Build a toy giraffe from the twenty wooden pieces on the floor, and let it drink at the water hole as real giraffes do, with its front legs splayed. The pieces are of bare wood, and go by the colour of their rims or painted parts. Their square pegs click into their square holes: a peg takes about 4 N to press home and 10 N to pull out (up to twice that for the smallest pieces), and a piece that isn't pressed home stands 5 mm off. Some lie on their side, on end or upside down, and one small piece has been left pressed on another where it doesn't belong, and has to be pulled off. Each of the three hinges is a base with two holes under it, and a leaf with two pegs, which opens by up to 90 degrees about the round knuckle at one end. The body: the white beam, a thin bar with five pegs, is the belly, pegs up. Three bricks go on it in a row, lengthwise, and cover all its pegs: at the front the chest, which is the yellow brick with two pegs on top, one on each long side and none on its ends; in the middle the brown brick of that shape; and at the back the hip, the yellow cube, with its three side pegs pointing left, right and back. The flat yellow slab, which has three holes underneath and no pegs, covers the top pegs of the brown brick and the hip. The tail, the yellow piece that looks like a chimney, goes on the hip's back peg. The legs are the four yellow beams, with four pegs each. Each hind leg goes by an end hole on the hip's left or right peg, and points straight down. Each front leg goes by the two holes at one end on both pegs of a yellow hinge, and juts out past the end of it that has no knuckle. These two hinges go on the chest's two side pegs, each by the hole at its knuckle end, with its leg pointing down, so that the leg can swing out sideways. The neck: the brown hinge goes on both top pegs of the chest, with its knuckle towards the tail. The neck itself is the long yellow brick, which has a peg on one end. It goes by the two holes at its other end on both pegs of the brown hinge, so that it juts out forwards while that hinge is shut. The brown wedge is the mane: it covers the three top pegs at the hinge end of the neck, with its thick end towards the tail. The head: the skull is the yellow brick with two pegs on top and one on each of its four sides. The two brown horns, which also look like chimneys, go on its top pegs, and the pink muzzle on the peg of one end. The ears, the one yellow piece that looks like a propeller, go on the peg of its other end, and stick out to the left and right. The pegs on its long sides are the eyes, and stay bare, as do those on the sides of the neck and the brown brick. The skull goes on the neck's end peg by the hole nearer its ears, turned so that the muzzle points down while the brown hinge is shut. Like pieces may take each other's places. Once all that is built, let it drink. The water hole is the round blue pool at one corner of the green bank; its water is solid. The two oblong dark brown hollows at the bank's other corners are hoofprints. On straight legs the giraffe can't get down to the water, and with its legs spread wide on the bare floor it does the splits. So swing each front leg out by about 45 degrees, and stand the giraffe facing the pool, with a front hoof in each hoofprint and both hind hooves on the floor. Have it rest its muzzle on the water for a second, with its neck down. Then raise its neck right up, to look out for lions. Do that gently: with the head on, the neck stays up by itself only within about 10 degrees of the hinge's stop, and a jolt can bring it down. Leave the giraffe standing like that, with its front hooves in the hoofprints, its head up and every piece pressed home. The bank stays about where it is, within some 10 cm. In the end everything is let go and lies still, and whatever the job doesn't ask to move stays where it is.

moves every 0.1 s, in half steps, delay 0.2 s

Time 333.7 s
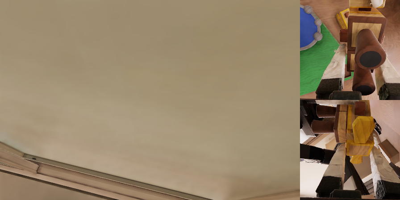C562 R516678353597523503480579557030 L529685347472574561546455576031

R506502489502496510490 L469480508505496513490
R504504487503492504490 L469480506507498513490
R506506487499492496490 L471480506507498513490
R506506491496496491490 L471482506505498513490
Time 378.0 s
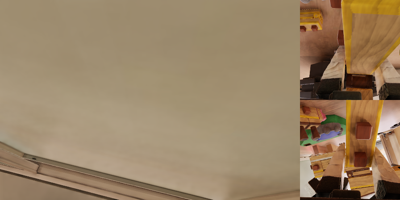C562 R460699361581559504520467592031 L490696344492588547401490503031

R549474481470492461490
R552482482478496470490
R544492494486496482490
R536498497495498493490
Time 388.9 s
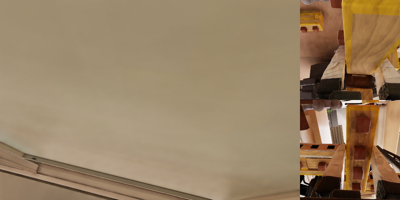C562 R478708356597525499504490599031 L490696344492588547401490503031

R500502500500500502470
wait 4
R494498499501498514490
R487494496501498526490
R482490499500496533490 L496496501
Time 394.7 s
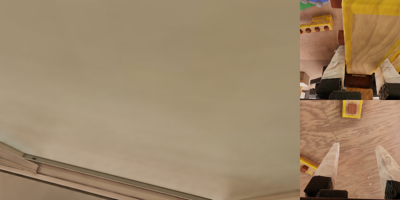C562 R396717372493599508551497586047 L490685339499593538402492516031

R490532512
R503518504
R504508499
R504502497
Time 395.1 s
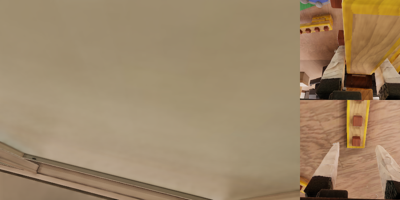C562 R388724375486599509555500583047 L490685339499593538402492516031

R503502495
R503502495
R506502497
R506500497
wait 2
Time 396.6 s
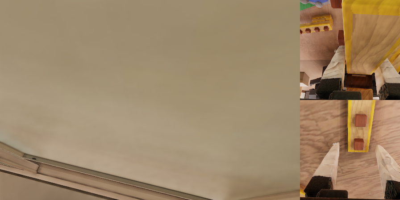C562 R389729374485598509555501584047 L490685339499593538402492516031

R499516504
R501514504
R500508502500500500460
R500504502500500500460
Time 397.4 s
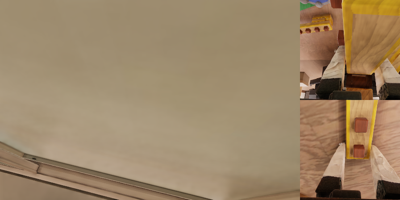C562 R389733374485598509555500583031 L490685339499593538402492516031

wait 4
R498482498
R495464497
R511442492499498494490
R523428479496496489490
R553432459493492473490
R577440445491488461490
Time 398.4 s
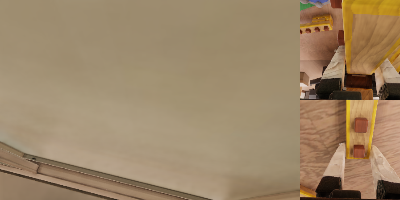C562 R391727374489599510555498583031 L490685339499593538402492516031

R588444437490488457490
R589446434488488458490
R587446433486486458490
R587446433484486456490
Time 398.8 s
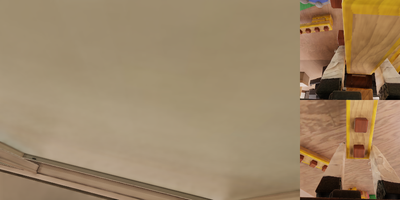C562 R406717366515599505548488587031 L490685339499593538402492516031

R587448431482488457490
R587448435482490459490
R588448437480490457490
R588448437480488457490
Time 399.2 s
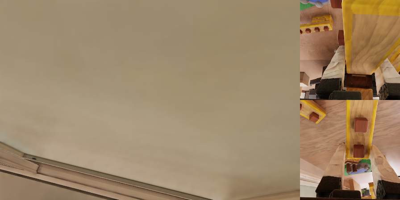C562 R424707354545589499537483592031 L490685339499593538402492516031

R586448439480490459490
R588446439478492457490
R589448443478492457490
R589452444478494457490
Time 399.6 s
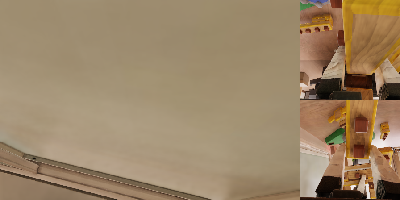C562 R442698343570571492526486596030 L490685339499593538402492516031

R589450444478496457490
R589450444478496457490
R583460454481496463490
R578468459482496471490
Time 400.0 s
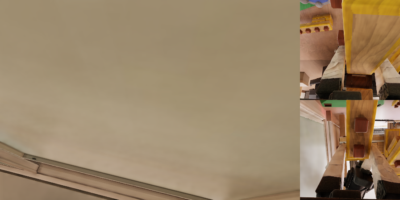C562 R460688331588545486519494598030 L490685339499593538402492516031

R557482477491498483490
R539492491497500493490
R518498499
R506498499
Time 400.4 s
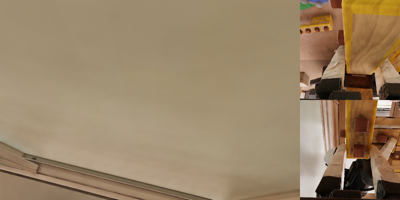C562 R473683324595528484517500599030 L490685339499593538402492516031

hold
hold
hold
hold
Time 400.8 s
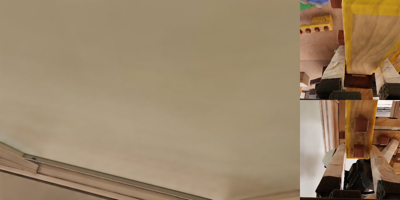C562 R474683324595527484517500599030 L490685339499593538402492516031

R504498497
R509498496500500498490
R515498495
R511500496
R508500499
R506500497
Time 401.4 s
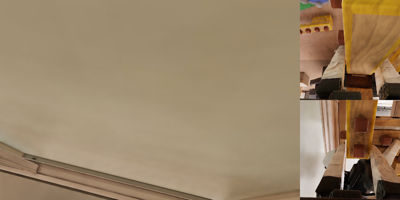C562 R476683324595526484517500599030 L490685339499593538402492516031

R506500497
R506500499
R504500501
hold
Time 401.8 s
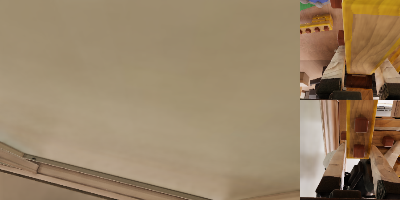C562 R477683323595526484517500599030 L490685339499593538402492516031

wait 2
R504498499
R504498497
R504498497
R504500497
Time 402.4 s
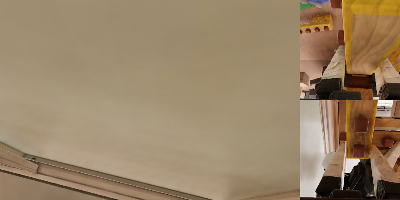C562 R478683323595526484517500599030 L490685339499593538402492516031

R504500499
R504500501
R504502501
R504502499
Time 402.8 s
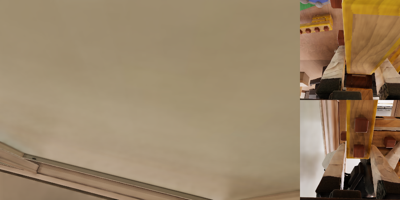C562 R478683323595526484517500599030 L490685339499593538402492516031

R504500499
R506500499
R508500499
R512500500
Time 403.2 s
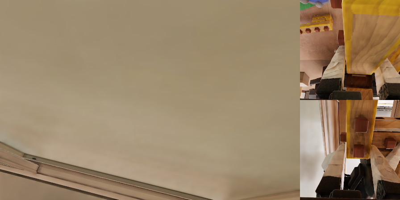C562 R479683323595526484517500599030 L490685339499593538402492516031

R508500500
R504498499
hold
hold
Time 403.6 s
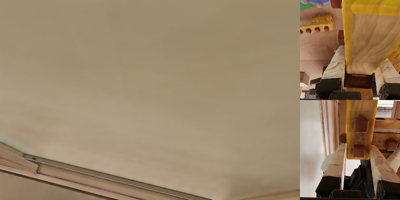C562 R480683322595527483517500599030 L490685339499593538402493516031

hold
R506498501499500494490 L493498503500500502490
R510496500499498492490 L487496508503500504490
R513496502499498492490 L483494509
R514494499 L478492510501500506490
R513494502 L479492510501500506490
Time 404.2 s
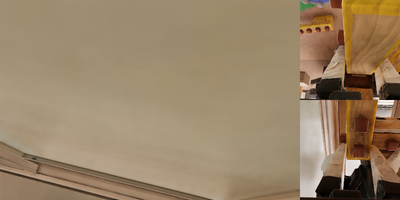C562 R481683322595525483517500599030 L490685339500593538402493517031

R510494500 L483492507501500506490
R510494500 L481492508503500507490
R508494500 L481492508503500507490
R502494502500498500490 L487494507501500506490
R498496502 L493496503
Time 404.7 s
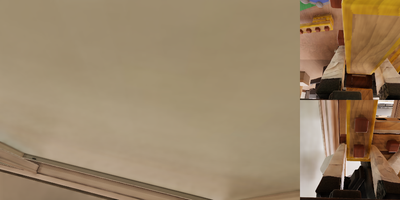C562 R481683322596524483517500599030 L490685339500593538402493517031

R494496501500500502490 L496498503501500504490
R490500500 L500498498
R486500501501500504490 L505500495500500500490
R484500501 L507500493
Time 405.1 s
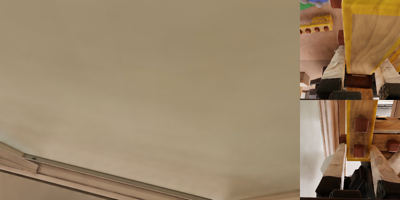C562 R481683323596525484517499599030 L489685339499593538402492517031

R488500500 L507502493
R490500502 L509502494
R491502504 L509502494
R493502503 L509502494
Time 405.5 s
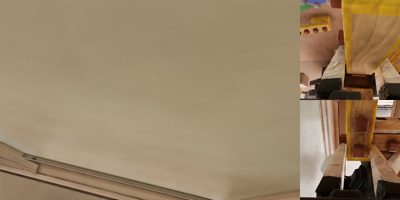C562 R480683322595525484517499599030 L489685339498593538402491516031

R491502504 L509502494
R491502504 L511502496
R493502503 L509502496
R494504501 L507502497
R494504501 L507502497
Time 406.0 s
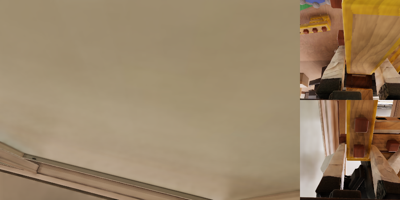C562 R480683322596525484517499599030 L489684339497592538402490516031

R494504501 L507502497
R496504501 L507502497
R496504501 L507502497
R496504501 L507502497
R496504501 L507502497
R496504501 L507502497
R496504501 L507502497
R496504501 L507502497
R498502500500500502520 L504502499
R500498500500500500520 L500500500500500500490
R486494503500500500516 L494502501498508502490
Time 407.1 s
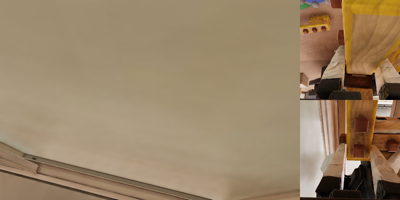C562 R480682322596525484516499599032 L489684339497592538402490516031

R478484502 L477500508498514511490
R450484507500500498500 L472500511494526513490
R433486513500500502500 L473504507493532516490
R419502523507502515500 L473508507493534516490
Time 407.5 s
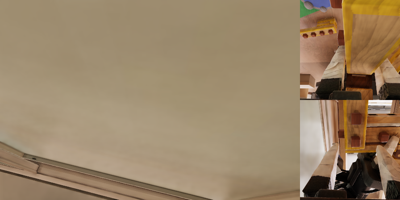C562 R474682324595526485516498599049 L491686338501593536403492525031

R412510529512502522500 L472508505490534514490
R407518536515502526500 L471506508490534512490
R407520536515502528500 L471506508492534512490
R407522538515504528500 L473508509494534511490
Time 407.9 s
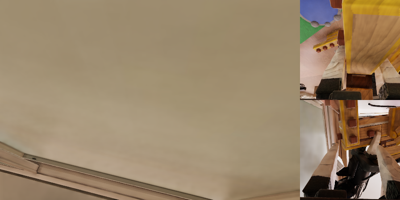C562 R456685330591539486518493598049 L489688337503596529414488549031

R407524538515504528500 L475508509492534512490
R405528538516506530500 L476510515494536509490
R405530538518506529500 L480510522497536507490
R404530541515506528500 L483514528498538502490
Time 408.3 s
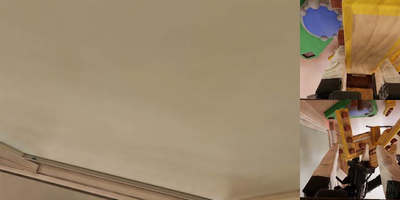C562 R436690338581558489523486596049 L488690336505597522430488570031

R403530539515506528500 L485516529498538502490
R403532539514506530500 L489512537498536500490
R403532539514508530500 L496508545498536498490
R403534539512508530500 L502502555497540496490
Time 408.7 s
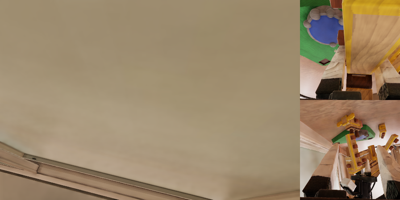C562 R416695347566575494531481593049 L488692338511598518450490586031

R402534539512506530500 L509500559497538494490
R403534539511506528500 L512500565499540492490
R402534539509508529500 L514500564499540492490
R402536541509510529500 L508500555499532494490
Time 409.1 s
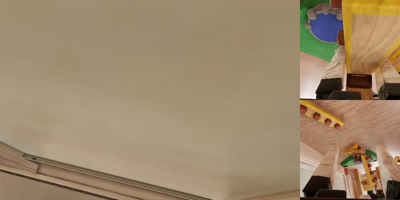C562 R396700356547588498541479589049 L491693345519598510473495596031

R400536543510510531500 L505500546501524496490
R402536541508508531500 L495500529502514500490
R402536541508508531500 L492498520502506502490
R402536541508510529500 L490498514
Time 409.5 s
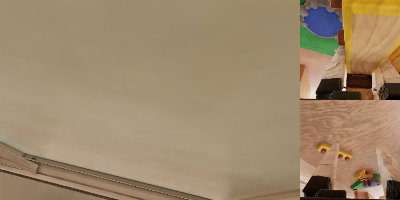C562 R375705365527596503551483584049 L494693352526596505491497600031

R402536543508510529500 L490498512
R402538543506508529500 L488498512
R402538543504508530500 L488498510
R418542538503508526500 L492498510
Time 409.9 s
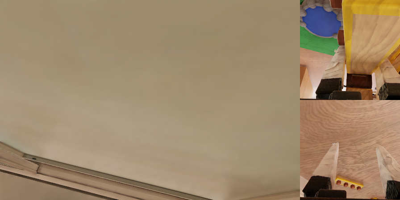C562 R355710374505600508561491579049 L494693353527596505493497600031

R435546533502506520500 L495500505
R470548516502502510500 L496500503
R494546503
R507532493
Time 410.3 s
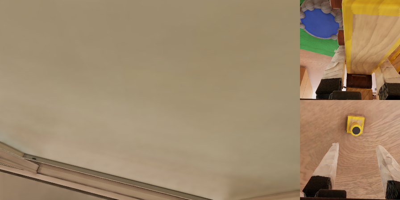C562 R339716382487599512566500575049 L493693354526596505493497600031

R508522488497496496500
R506514487
R504512487
R506512489
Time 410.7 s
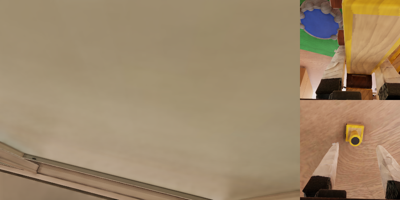C562 R338719383487598512567500575049 L493693354526596505493496600031

R506512489
R506510491
R503506493
R502502498
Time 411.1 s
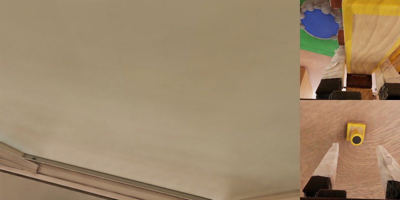C562 R338720382487598512566500575049 L493693354526596505493497600031

hold
hold
hold
R501522504500510500500
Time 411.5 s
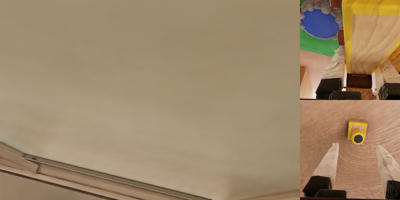C562 R338720382487599511565500576049 L493693354526596505493497600031

R501538506500518500500
R501540506500514500500
R500534508502508500500
R497528507
R499524504
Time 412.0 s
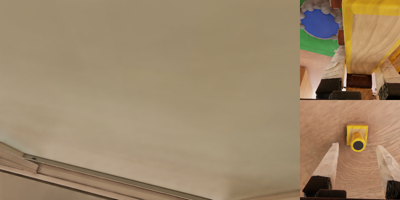C562 R338726382488599512572501570049 L493693354526596505493497600031

R501514504
R500512502
R498512500
R498516500
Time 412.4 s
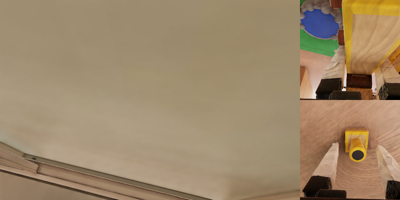C562 R338730383488599512572500569049 L493693354526596505493496600031

R498516502
R499516504
R501510504
R500504502500500500460
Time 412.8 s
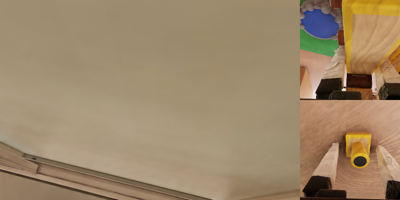C562 R338733383488599512572500569049 L493693354526596505493496600031

R498502500500500500460
R498500500500500500465
R498500500500500500470
R498500500500500500470
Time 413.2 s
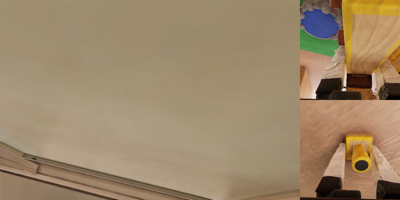C562 R338734383488599512572500569030 L493693354526596505493496600031

R498500500500500500470
hold
hold
hold
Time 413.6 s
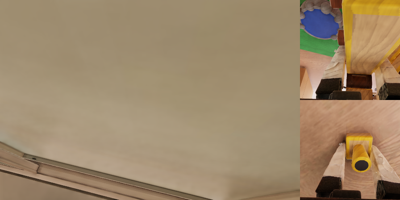C562 R338734383488599512572500569030 L493693354526596505493496600031

hold
R498480498
R494460499
R515442495499498494490
R532430488500494490490
R573442476502488477490
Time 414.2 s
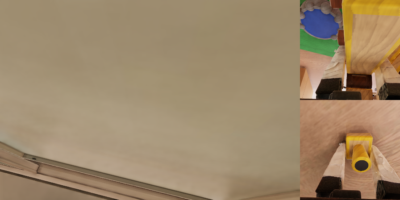C562 R338730384490599512572499569030 L493693354526596505493496600031

R602456467502484467490
R613462464499482464490
R617462464499480462490
R614460468499482462490
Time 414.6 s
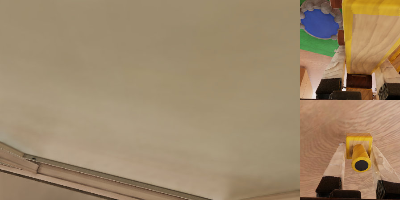C562 R352721380505599513564487575030 L493693354526596505493496600031

R614460466497482462490
R614460466495482462490
R616460468493484461490
R614460468491484461490
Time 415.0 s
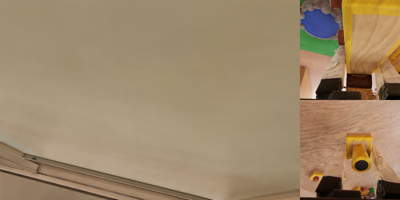C562 R374715375530594513547473584030 L493693354526596505493496600031

R614460470491484461490
R614460470491484461490
R615460472489484461490
R615460472487486462490
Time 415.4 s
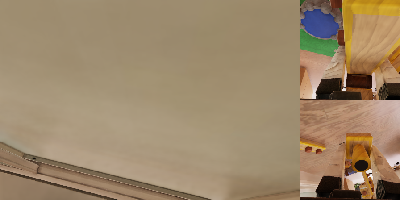C562 R396708369553584512529469590030 L493693354526596505493496600031

R615458472487488462490
R615458474485488462490
R615458474484488460490
R615456474482488461490
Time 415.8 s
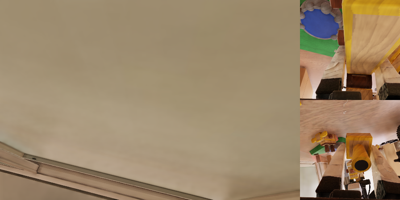C562 R418702363572569511512472595030 L493693354526596505493496600031

R613458473482490461490
R613458475480492461490
R612460477480494461490
R603464483483494466490
